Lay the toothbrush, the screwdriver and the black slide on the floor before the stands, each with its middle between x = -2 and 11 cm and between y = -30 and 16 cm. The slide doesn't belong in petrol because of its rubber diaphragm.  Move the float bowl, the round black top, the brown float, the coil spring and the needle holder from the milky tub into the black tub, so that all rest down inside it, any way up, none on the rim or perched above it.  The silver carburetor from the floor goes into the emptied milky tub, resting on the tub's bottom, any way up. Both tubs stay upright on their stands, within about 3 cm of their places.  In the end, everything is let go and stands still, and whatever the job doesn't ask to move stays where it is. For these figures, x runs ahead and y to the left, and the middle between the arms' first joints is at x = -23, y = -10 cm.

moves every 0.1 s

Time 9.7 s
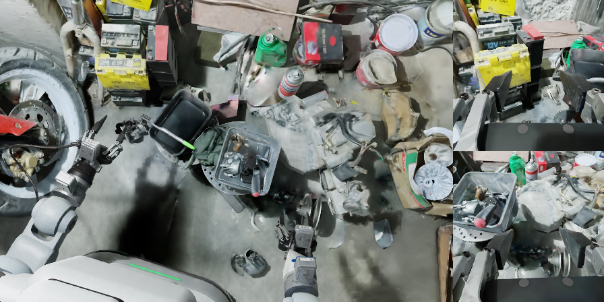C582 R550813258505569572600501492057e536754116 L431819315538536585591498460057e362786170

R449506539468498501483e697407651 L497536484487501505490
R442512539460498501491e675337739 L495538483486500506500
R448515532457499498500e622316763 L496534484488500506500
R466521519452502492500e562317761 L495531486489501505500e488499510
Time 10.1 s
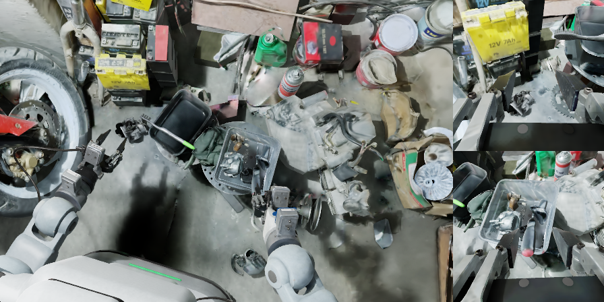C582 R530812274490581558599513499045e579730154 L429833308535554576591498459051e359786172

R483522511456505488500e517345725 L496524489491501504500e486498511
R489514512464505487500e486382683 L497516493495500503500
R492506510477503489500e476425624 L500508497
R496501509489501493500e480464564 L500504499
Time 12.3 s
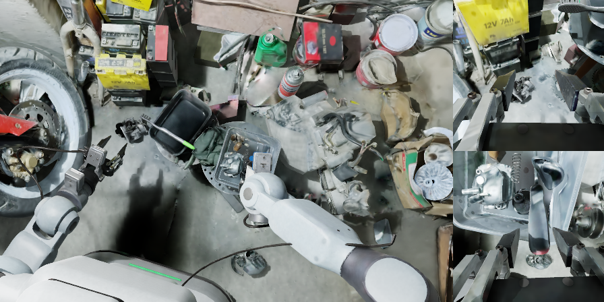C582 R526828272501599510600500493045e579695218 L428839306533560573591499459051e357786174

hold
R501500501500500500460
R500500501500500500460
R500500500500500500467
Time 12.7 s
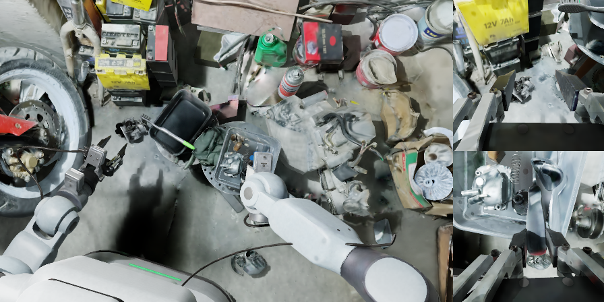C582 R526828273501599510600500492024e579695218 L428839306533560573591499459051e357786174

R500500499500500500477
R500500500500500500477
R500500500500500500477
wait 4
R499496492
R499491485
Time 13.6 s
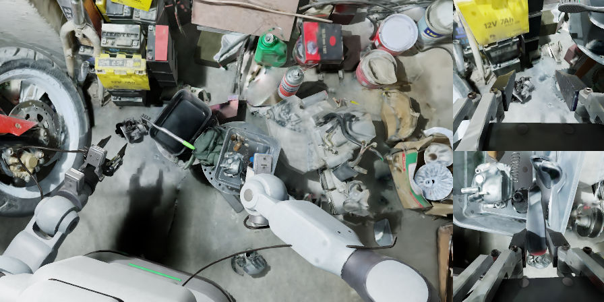C582 R526827271501599511600500492024e579695216 L428839306533560573591499459051e357786174

R497486475500499500490
R496482469500498500490
R494481465500497501490
R493481466
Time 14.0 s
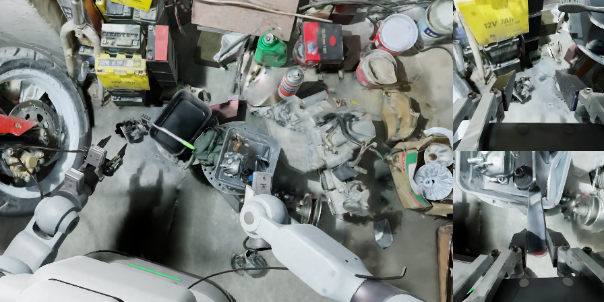C582 R525821260501599511600500494024e582694205 L428839306533560573591499459051e357786174

R492488474503490502490e507501461
R491493482507482503490e508508456
R490497484510477504490
R488499484512473505490
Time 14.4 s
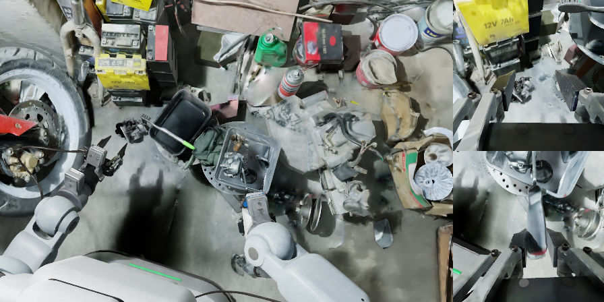C582 R522818253493597522597502524024e585698183 L428839306533560573591499459051e357786174

R485501484512472507490
R485502485512471507490e482453480
R490507484513471505490e481441503
R494514478511473504490e487463508
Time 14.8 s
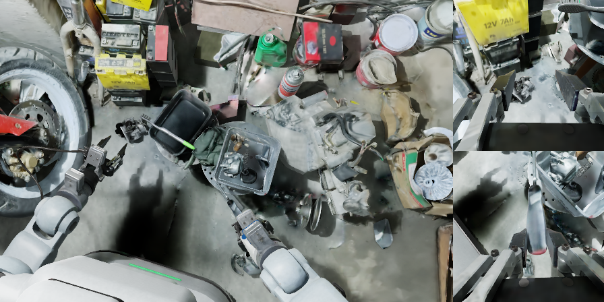C582 R516819249473590535579500562024e582693172 L428839306533560573591499459051e357786174

R496539481505487503490
R500560485501499502490
R497568490500501503490
R500568495
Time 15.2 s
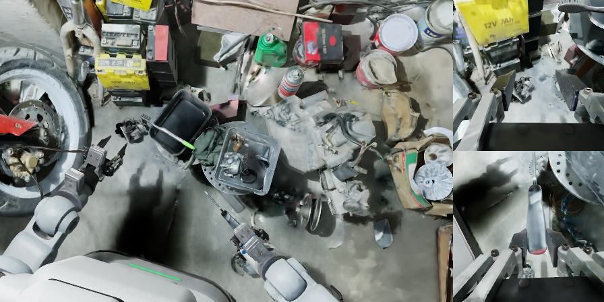C582 R514838244467588536573500568024e586711168 L428839306533560573591499459051e357786174

R502568503500498502490
R502568507501496502490
R505568512501496501490
R504568511501495501490
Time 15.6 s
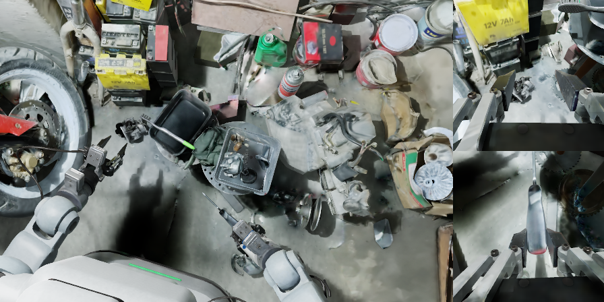C582 R513868246462586534567500574024e577753153 L428839306533560573591499459051e357786174

R505567512501495501490e473560503
R505567508500496501490e473554507
R505559505
R506552502
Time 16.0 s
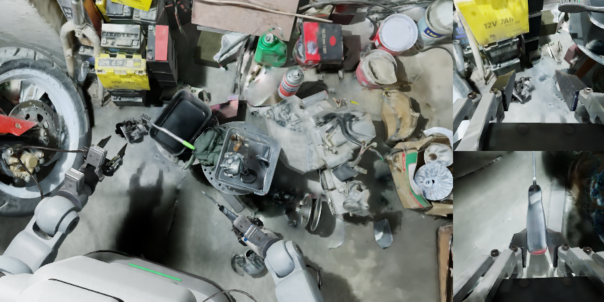C582 R513890250459585534563500577024e568771156 L428839306533560573591499459051e357786174

R504540500
R503531499
R503521499
R502515499
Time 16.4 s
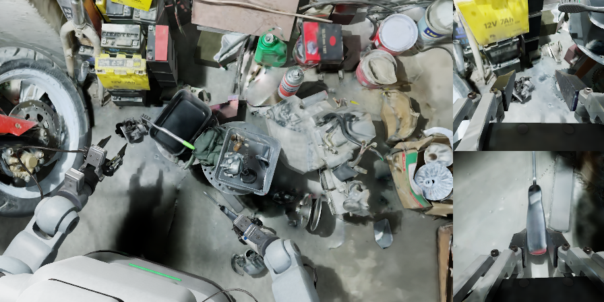C582 R514903250459585533564500577024e563779158 L428839306533560573591499459051e357786174

R501507500
R500502500
hold
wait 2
R500500500500499500514
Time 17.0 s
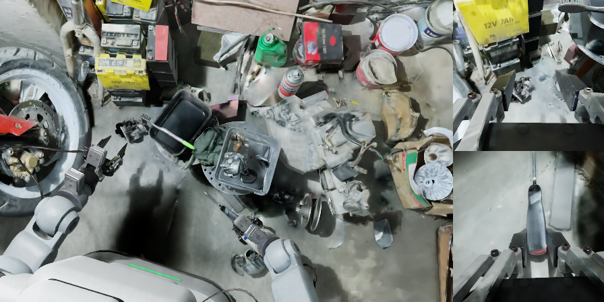C582 R514904250459585533564500577024e562780159 L428839306533560573591499459051e357786174

R500500500500499500508
R500500500500500500506
R501501499
hold
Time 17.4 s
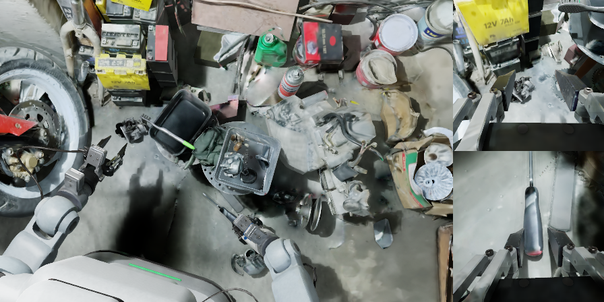C582 R514904250459585533563500577031e562780159 L428839306533560573591499459051e357786174

hold
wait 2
R500491500
R500482500
R500464502
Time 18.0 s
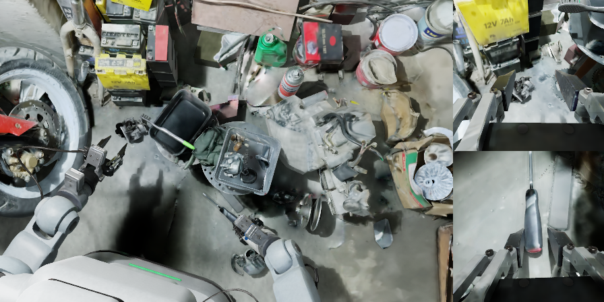C582 R515900249460585533564501577031e565776158 L428839306533560573591499459051e357786174

R498451502
R494437504501499499500
R489431505
R482428509501497499500
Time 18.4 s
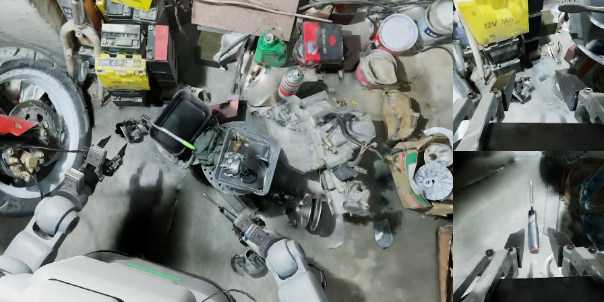C582 R514876250461587532564500577031e572764155 L428839306533560573591499459051e357786174

R479429510500495498500e513477501
R477428512500495498500e510483505
R477428512500496498500
R477429514500496497500
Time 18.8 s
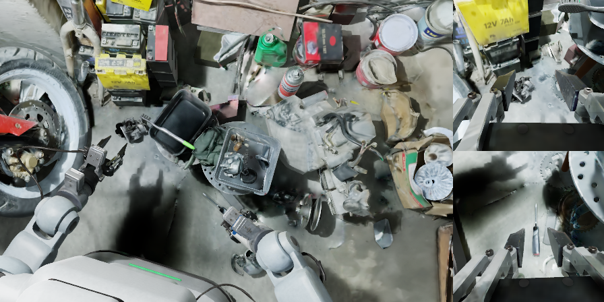C582 R505849254462588528560501580031e578755159 L428839306533560573591499459051e357786174

R477430515500496497500
R481438522501494497500e533421577
R486456517498497495500e523422583
R483449527496498493500e514406604
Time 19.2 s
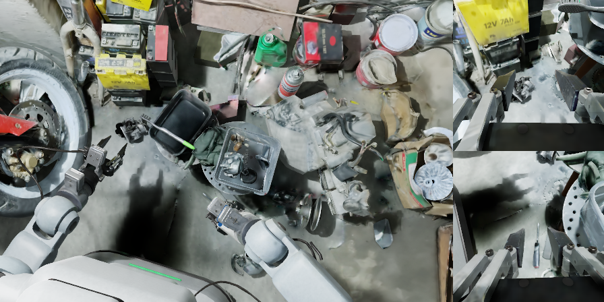C582 R495834259458587526555501583031e586740179 L428839306533560573591499459051e357786174

R480453545495498491500e500397631
R480457561495498488500e484395645
R486469577496498484500e468397650
R492481590497499482500e452405641
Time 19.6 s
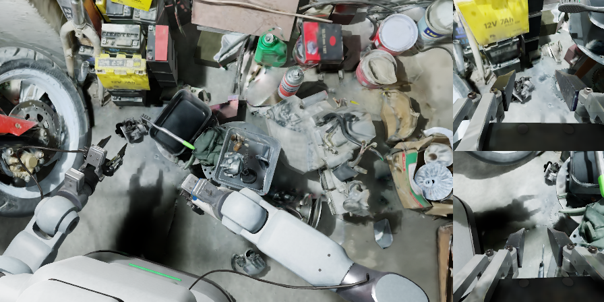C582 R479824274457588518552507585031e584726213 L428839306533560573591499459051e357786174

R495489592499499483500e444425613
R491493580503499490500
R486501548500499497500
R483499538500499498500e469487532
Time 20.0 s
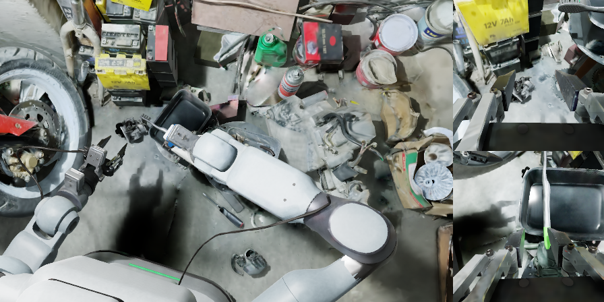C582 R473821300468593517550501587031e567709244 L428839306533560573591499459051e357786174

R489499527e473482524
R494499520
R500501510
R500500503e495494503
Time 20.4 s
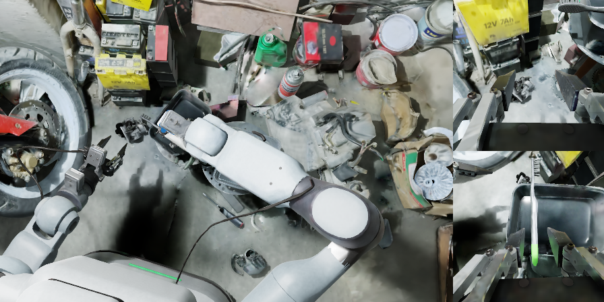C582 R471821307469593518550500587031e560706250 L428839306533560573591499459051e357786174

Re496494502
hold
hold
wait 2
R497507501
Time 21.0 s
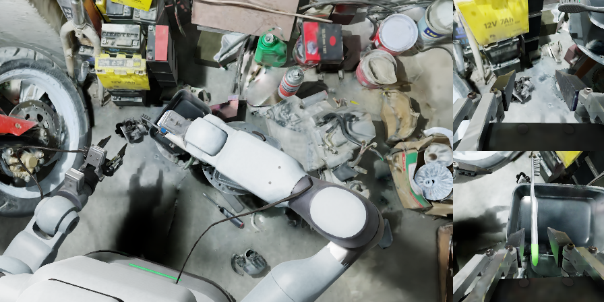C582 R471822307469593518550500587031e559704250 L428839306533560573591499459051e357786174

R495515502500499499500
R494522503e482499515
R494524504e479497516
R498519504
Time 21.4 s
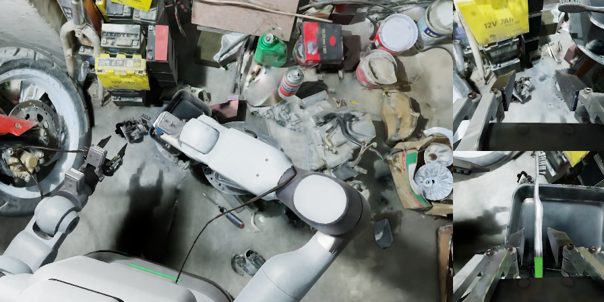C582 R467829307469593517549500587031e553705255 L428839306533560573591499459051e357786174

R500513504
R500507502e491495505
R500503502e492492503
R502500502
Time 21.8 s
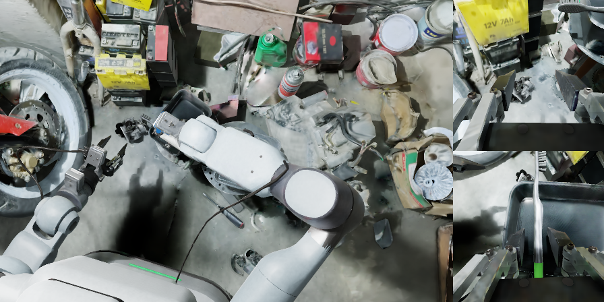C582 R467832308469594517549500587031e551704257 L428839306533560573591499459051e357786174

R502500501
hold
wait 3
R500500501500500500469
R500500500500500500469
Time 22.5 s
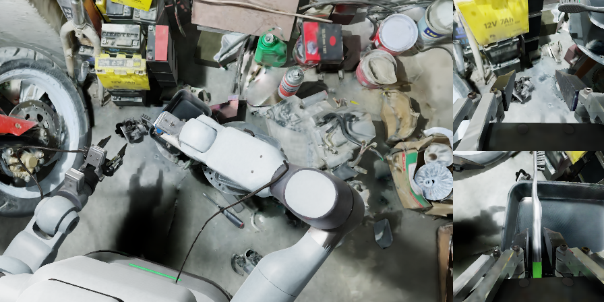C582 R467832308469594517549500587016e551704257 L428839306533560573591499459051e357786174

R500500500500500500479
R500500500500500500490
R500500500500500500490
R500500500500500500490
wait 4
R501491500
